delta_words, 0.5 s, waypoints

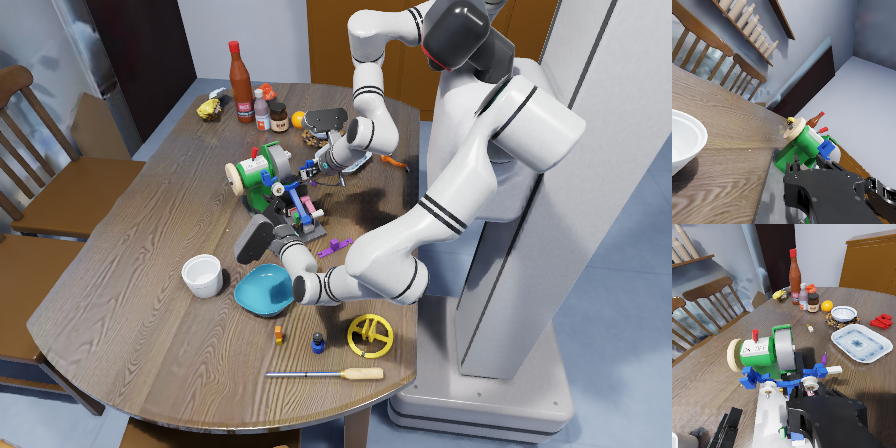R -78 672 828, -42 74 53, 87 16 47, 29. L -180 671 727, -43 19 88, 59 -69 43, 37. Camera 807, -1 71 70, 100 1 0

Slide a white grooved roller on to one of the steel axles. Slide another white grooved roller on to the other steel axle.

R right 1 up 1 near 2 tipaway 0 close 29 L right 0 tipaway 0 close 1
